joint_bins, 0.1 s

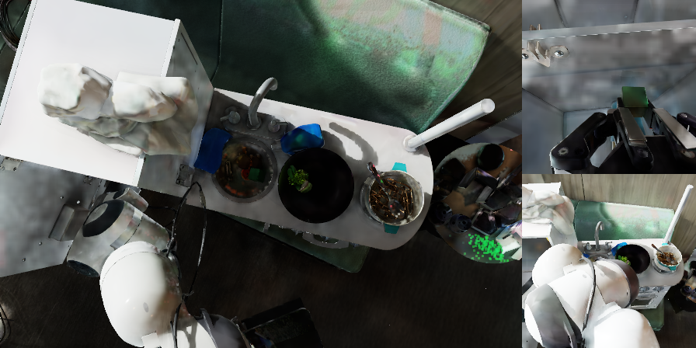R joints -13 45 22 -107 -124 136 142, 728 20 -29, 72 -40 -57, 53 84 8, 29. Camera 406 -201 1051, 16 -6 -99, -33 -95 0

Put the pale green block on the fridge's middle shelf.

128 130 128 130 127 128 128 1
